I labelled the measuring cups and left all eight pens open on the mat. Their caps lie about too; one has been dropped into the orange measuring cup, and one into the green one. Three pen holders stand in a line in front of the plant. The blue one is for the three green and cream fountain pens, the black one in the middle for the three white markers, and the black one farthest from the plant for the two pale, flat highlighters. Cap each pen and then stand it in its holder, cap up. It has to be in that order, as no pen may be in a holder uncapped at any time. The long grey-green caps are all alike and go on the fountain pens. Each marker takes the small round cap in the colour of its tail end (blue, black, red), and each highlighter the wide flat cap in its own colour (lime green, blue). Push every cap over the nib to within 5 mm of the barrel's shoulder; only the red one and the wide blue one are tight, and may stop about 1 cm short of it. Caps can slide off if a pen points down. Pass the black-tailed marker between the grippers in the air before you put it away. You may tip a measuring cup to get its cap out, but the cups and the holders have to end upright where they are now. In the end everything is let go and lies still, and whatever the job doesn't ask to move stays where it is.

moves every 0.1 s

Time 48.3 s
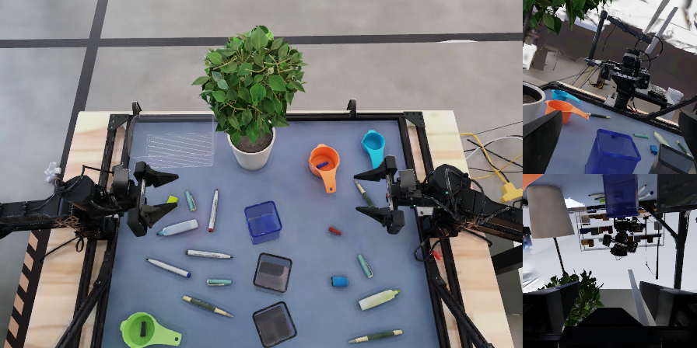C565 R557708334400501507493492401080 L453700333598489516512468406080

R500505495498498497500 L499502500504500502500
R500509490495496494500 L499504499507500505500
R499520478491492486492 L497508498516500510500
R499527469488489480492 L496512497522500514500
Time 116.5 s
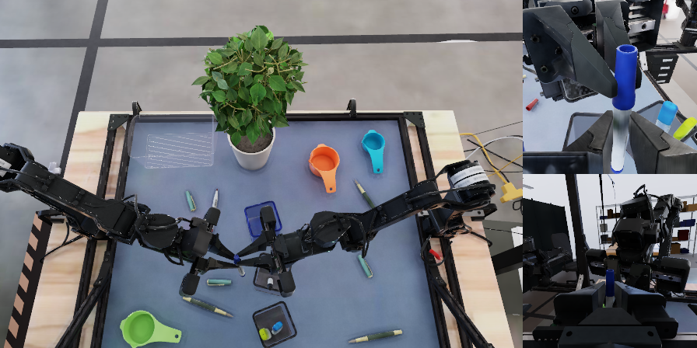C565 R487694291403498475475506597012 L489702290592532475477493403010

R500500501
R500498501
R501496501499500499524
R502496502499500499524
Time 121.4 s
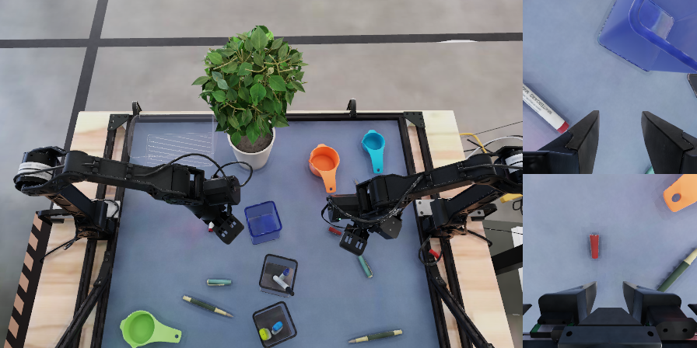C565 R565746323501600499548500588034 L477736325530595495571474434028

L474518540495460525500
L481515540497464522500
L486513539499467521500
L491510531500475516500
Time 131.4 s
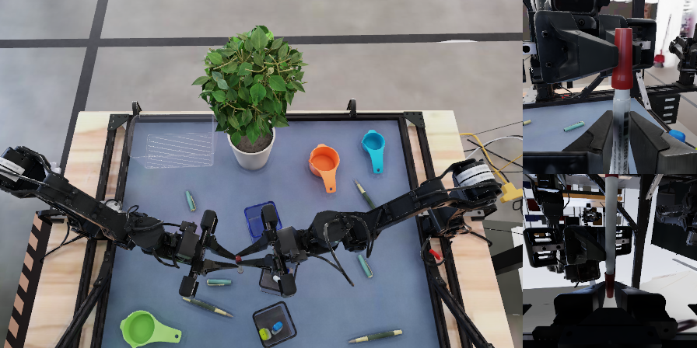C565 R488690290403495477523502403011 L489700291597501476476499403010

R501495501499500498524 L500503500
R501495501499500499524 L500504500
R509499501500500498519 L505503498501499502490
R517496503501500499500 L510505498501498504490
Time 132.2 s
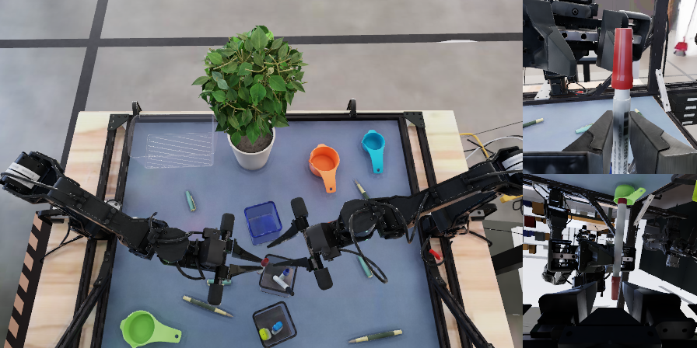C565 R508691292406519472531517407034 L505697289599512490489501401010

R560526497531485480500 L544508495505488513490
R558533497533482479500 L536515497505490511490
R555542497533479480500 L521526499504493508490
R554546497532477480500 L509534500503495506490
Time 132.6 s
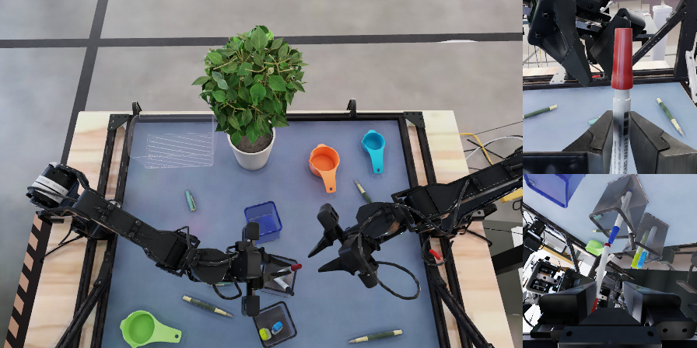C565 R531705290426558467562541433034 L517703288597525503501506400010

R553549497531475480500 L496544501502497504490
R553549498530473480500 L489548502
R552549498529471481500 L487545503
R553550498528470481500 L488540502
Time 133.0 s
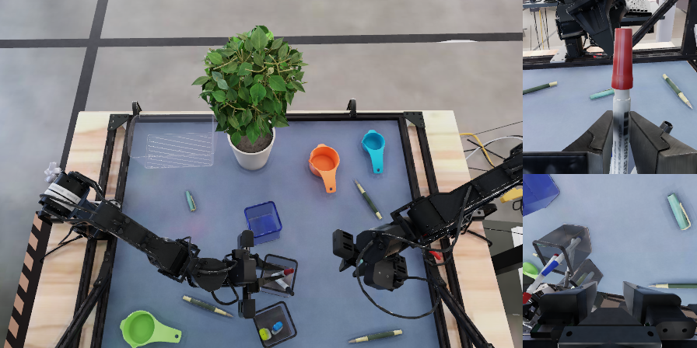C565 R551722289454584472588539474034 L514717288596526505503507400010

R553548498525469480500 L491532502
R552548499524469479500 L493525502
R544540499519473482500 L495516501
R536533499515477485500 L496511500
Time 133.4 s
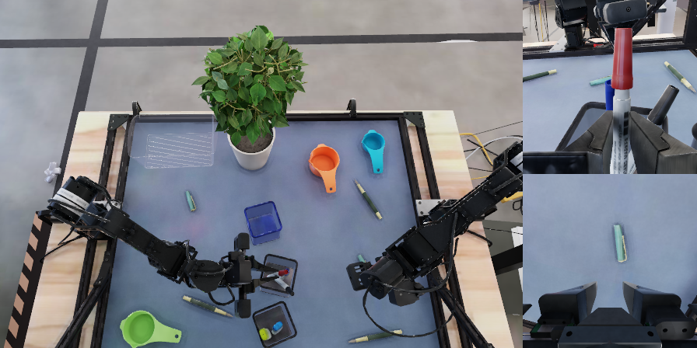C565 R573742289491599492596511527034 L511725289596526505503507400010

R523521500510485490500 L498508500501501501516
R514513500506491494500 L498507501501500501516
R506505501503496497500 L499505500501500502513
R502502501 L499505500
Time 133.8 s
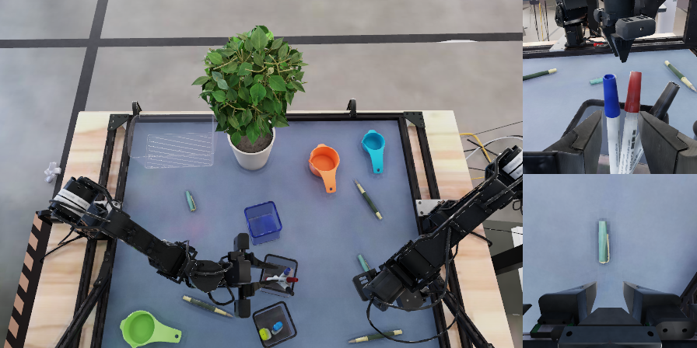C565 R578747289500600499593501538034 L511726289597526505503507400024

L499506500
L499505500
L499503500
L499502500
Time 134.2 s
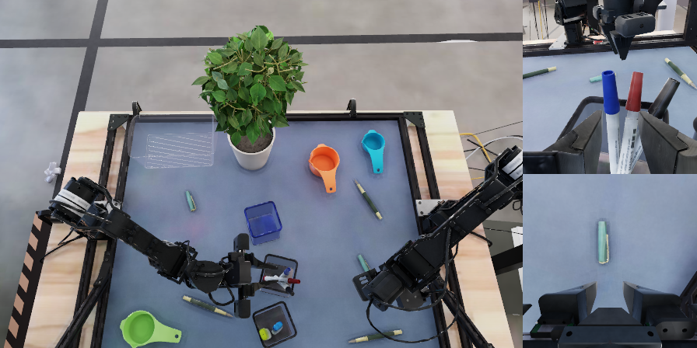C565 R578747289500600499592500538034 L511727289596527505503508400024

hold
hold
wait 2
L497497500
L493494500
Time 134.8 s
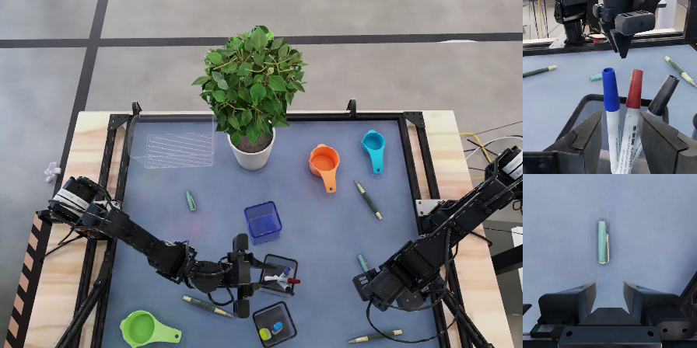C565 R578747289500600499592500538034 L510727289596527505503508400024

L486488499500501501500
L480484498501502503500
L474489494503504510500
L470495491505506517500
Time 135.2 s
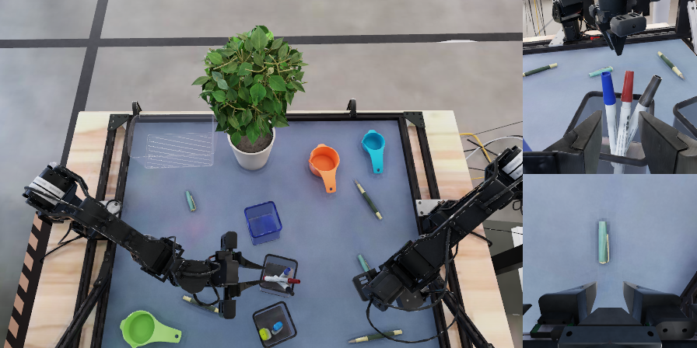C565 R578747289500600499592500538034 L501722288593536503499512401024

L469507487507510528500
L469518485509512536500
L468525483509512542500
L468528483508510545500
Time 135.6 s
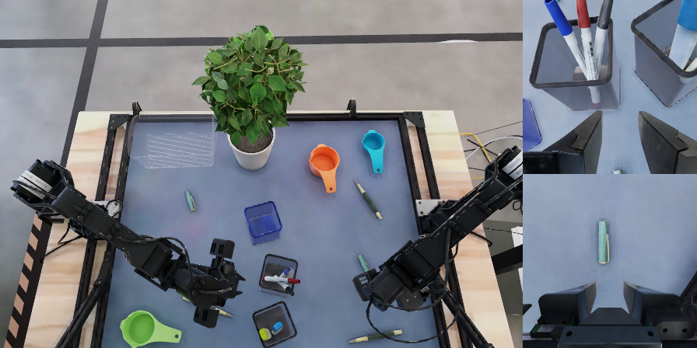C565 R578747289500600499592500538034 L489729282563577497476516404024

L468529484507507547506
L467528484506504547506
L470524485505501542506
L473520487505499537500
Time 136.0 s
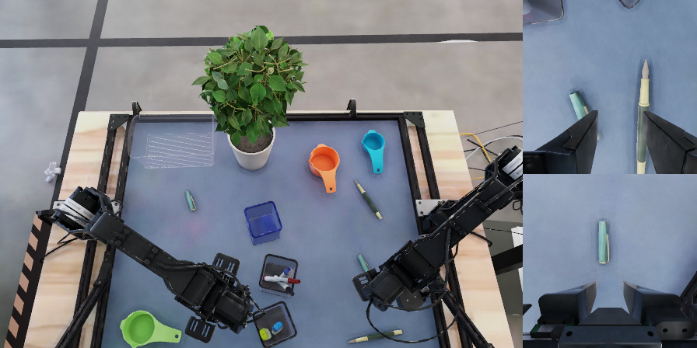C565 R578747289500600499592500538034 L478739276512599502465507407030

L481515490504499527500
L487510493502499518500
L495504496501499508500
L498501498500500503500
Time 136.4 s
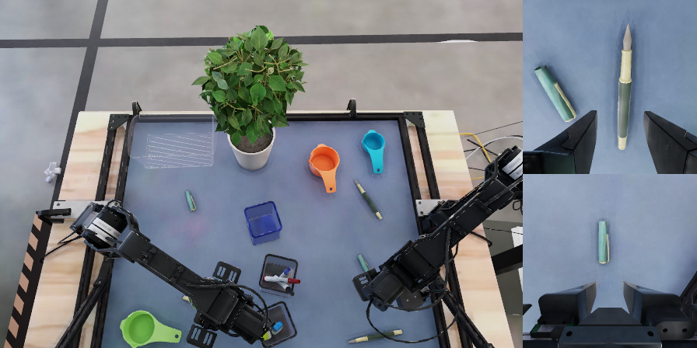C565 R578747289500600499592500538034 L472744273484599507465501406032

hold
hold
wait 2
R498501503 L496500503
R496503506 L490499506
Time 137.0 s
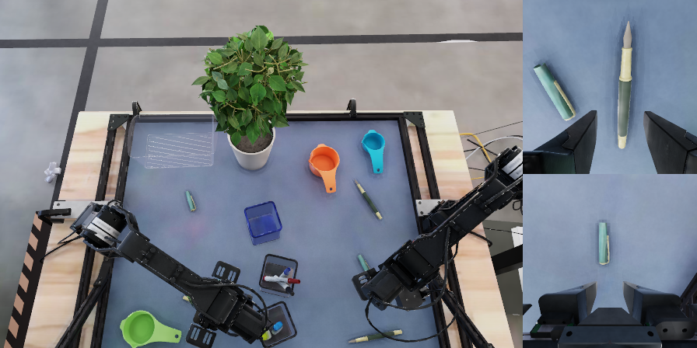C565 R578747290500600499592500538034 L470744274484598507465501406032

R492506512 L491503505
R488509517 L494506502
R487513519 L499514500
R487516519 L502518498
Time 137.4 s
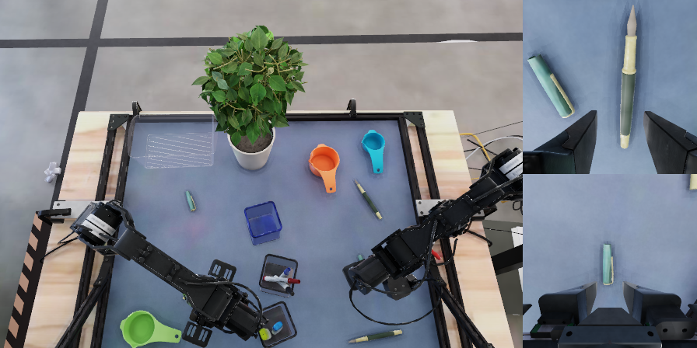C565 R573751296500600499592500538034 L469747275484599506465501406032

R490516514500500501500 L504521496
R494514509 L505522496
R498510503 L502517498
R499507501 L499512500
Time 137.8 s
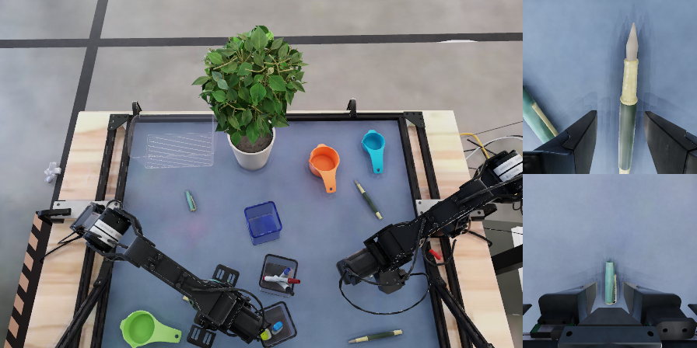C565 R571756299500600499592501538034 L470755274484599506465501406032

R500504500500500500466 L499507500500500500468
R500502500500500500466 L500503500500500500468
R500500500500500500479 L500501500500500500480
R500500500500500500490 L500501500500500500489
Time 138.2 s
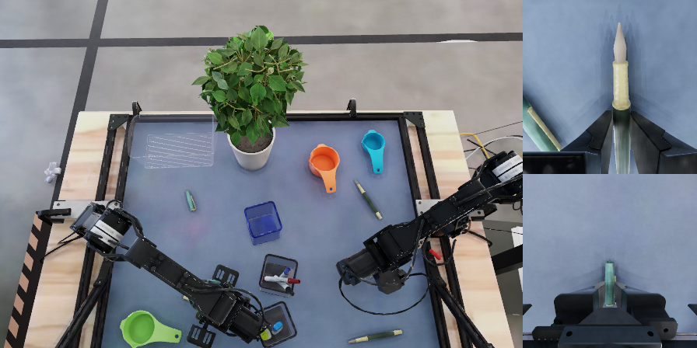C565 R571756299499600499592501538011 L470756274484599506465501406011

R500500500500500500490 L499501500500500500489
R500500500500500500490 L499501500500500500489
hold
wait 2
R500496500 L500495501
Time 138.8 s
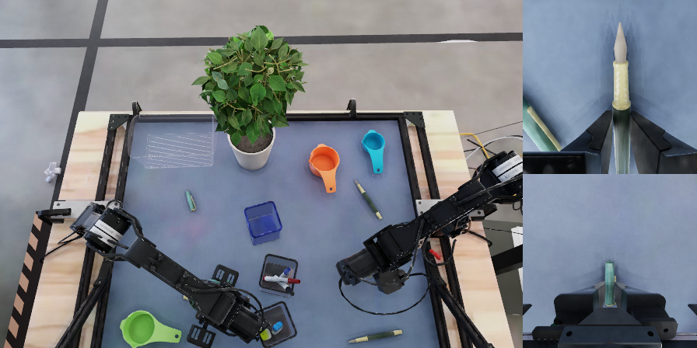C565 R571756299499600499592501538011 L470756274485599506465501406011

R499491500 L500491501
R491480501497506504490 L504481504496499494490
R484472502495511507490 L506472508492498489490
R472462504490519512490 L510463516486496479490
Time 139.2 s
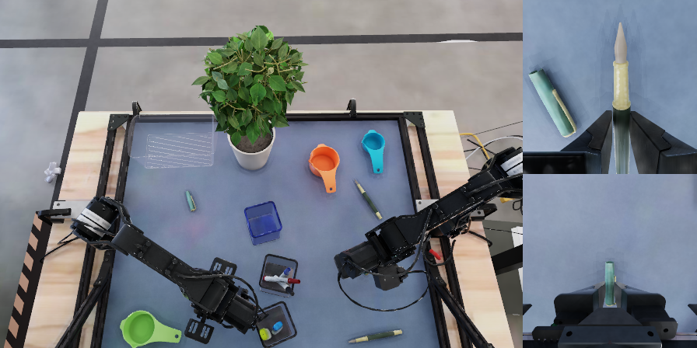C565 R566748300492600494596509528011 L471748277494600499467497406011

R462456504486524516490 L512458521483496472490
R452453505481530520490 L515455527481495464490
R447453506478533522490 L517454529480494459490
R444453507475532522490 L517454532482494456490
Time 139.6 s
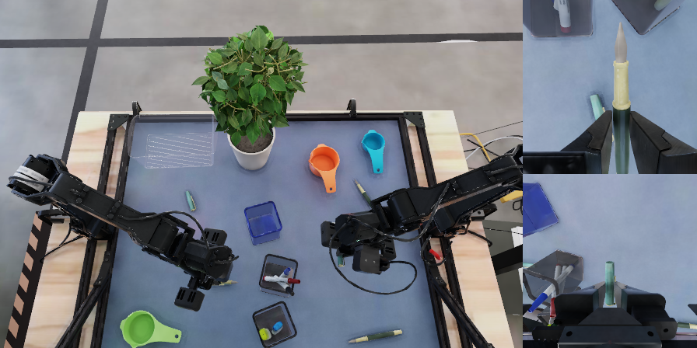C565 R550732302464592481593534488011 L476732286537590478471489405011

R444453506473530521490 L517453532485494455490
R445452506471528521490 L515452533489494454490
R446452507471526521490 L514451533491494453490
R446451507470523521490 L512455530494494456490
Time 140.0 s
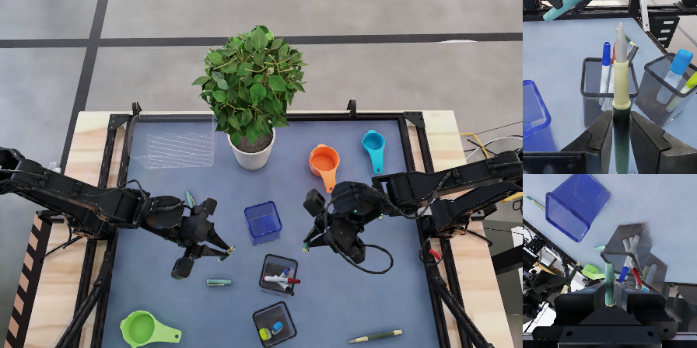C565 R527714304430566472566544439011 L483714299584546470472490405011

R447451507469521521490 L510459528496493460490
R447451506468517521490 L507469521498495470490
R447451507468515521490 L504478515499496479490
R451455507471511520490 L502487507500498489490
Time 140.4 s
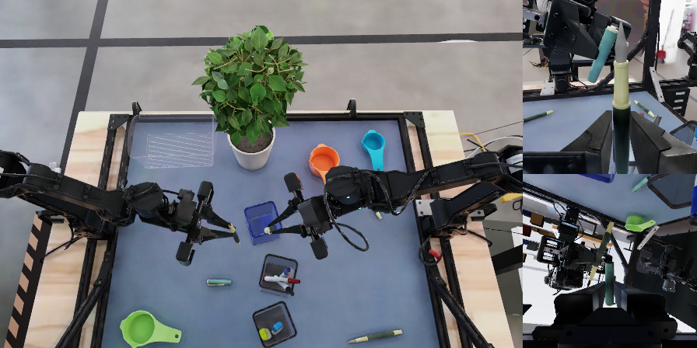C565 R505695307409530472535525410011 L486701308597505476476498403011

R455457506473508520490 L501495503500499495490
R466467505480505516490 L501498501
R475477504485503511490
R487488502492502506490
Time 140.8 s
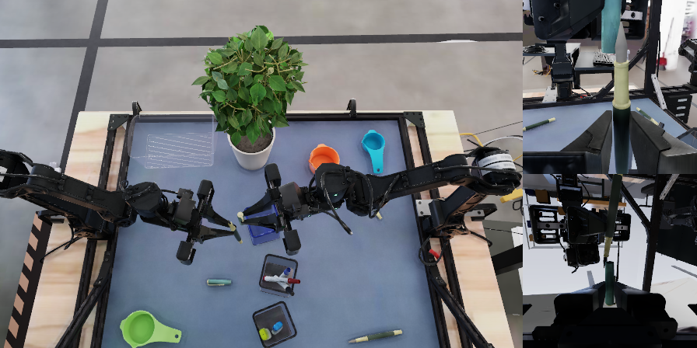C565 R490682309403501476524504403011 L487700308597500476476499403011

R494494501496501503490
R498499501
hold
hold
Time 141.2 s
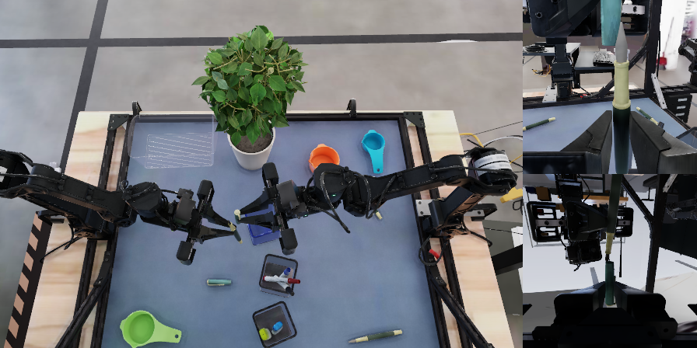C565 R488680309403498478522501403011 L487700308597500476476499403011

hold
R499498500 L500499500501500501490
R498496499 L500499500501500502490
R496492499 L500500500502500505490
R494491498 L500501500503500507490
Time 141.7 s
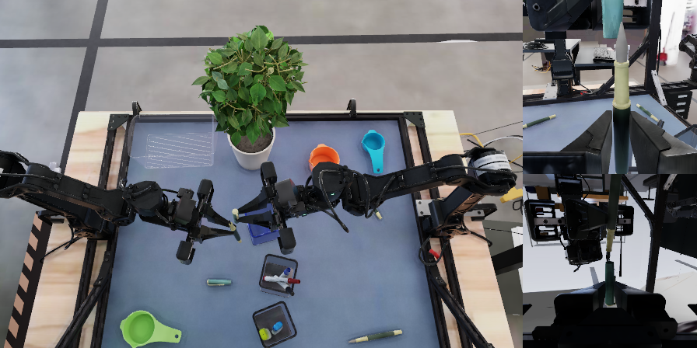C565 R487679309403498477522501403011 L487700308597503476476499403011

R493489499 L500500500504500508490
R493488498 L500500500504500508490
R495492499 L500500500503500507490
R496498500 L500500500502500505490
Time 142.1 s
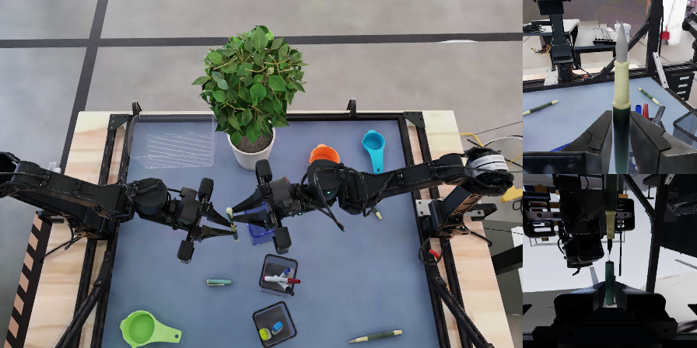C565 R485675308403498477523501403011 L487700308596515477476502403011

R498505499
R499509499
R500514500
R499518500
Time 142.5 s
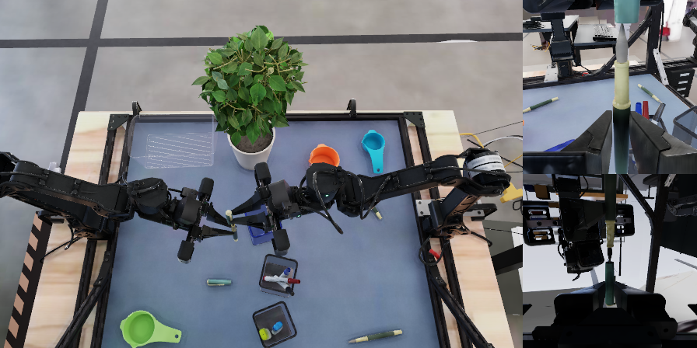C565 R484677308403496477523501403011 L487701308596517477476502403011

R499522501
R499525501
R499529501 L500497500
R499530500501500497490 L501496500
